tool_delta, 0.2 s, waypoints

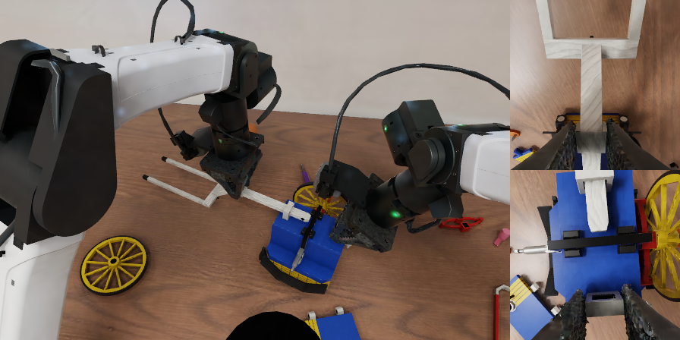R 151 448 310, -39 90 22, 47 -1 88, 26. L -17 448 397, 9 100 -3, 45 -1 89, 20. Camera 567, 2 71 70, 100 -3 0

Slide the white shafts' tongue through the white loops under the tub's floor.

R500501500500500501495 L487500503501500501497
